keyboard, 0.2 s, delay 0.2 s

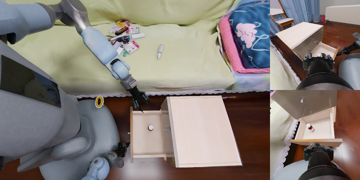R -46 949 13, 45 79 42, 13 40 -91, 0. L 65 753 203, 50 69 -52, -78 9 -62, 55. Camera 1082, -1 91 41, 100 1 0

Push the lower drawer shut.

R> d24 w1 L> d5 r11 w25 i4 e3 j1 x1
